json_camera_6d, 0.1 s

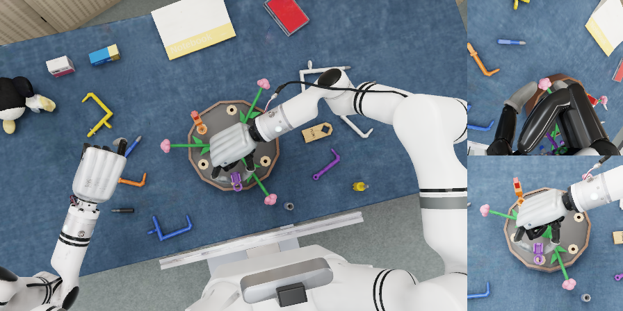R 5 56 821, 18 88 45, -98 19 1, 19, tips -20 102 114, -37 120 137, -30 83 79, -44 83 63, -60 81 54. L -268 -11 780, 20 -35 92, 46 -79 -40, 23, tips 17 98 119, 42 120 139, 32 81 77, 43 81 61, 56 86 48. Camera 1008, 0 -10 -99
{"right": {"position": [0.005, 0.056, 0.821], "rotation": [0.074, 0.442, -0.894, -0.981, 0.191, 0.014], "gripper": 0.019, "thumb": [-0.020, 0.102, 0.114], "index": [-0.037, 0.120, 0.137], "middle": [-0.030, 0.083, 0.079], "ring": [-0.044, 0.083, 0.063], "little": [-0.060, 0.081, 0.054]}, "left": {"position": [-0.268, -0.011, 0.780], "rotation": [-0.866, -0.500, -0.004, 0.460, -0.792, -0.401], "gripper": 0.023, "thumb": [0.017, 0.098, 0.119], "index": [0.042, 0.120, 0.139], "middle": [0.032, 0.081, 0.077], "ring": [0.043, 0.081, 0.061], "little": [0.056, 0.086, 0.048]}}

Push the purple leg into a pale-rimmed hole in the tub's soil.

{"right": {"position": [0.005, 0.058, 0.824], "rotation": [0.074, 0.440, -0.895, -0.980, 0.197, 0.015], "gripper": 0.000, "thumb": [-0.020, 0.102, 0.115], "index": [-0.037, 0.120, 0.137], "middle": [-0.030, 0.083, 0.079], "ring": [-0.044, 0.083, 0.063], "little": [-0.060, 0.081, 0.054]}, "left": {"position": [-0.268, -0.011, 0.780], "rotation": [-0.866, -0.500, -0.005, 0.460, -0.792, -0.402], "gripper": 0.028, "thumb": [0.016, 0.099, 0.118], "index": [0.042, 0.119, 0.139], "middle": [0.032, 0.081, 0.077], "ring": [0.043, 0.081, 0.061], "little": [0.056, 0.086, 0.048]}}
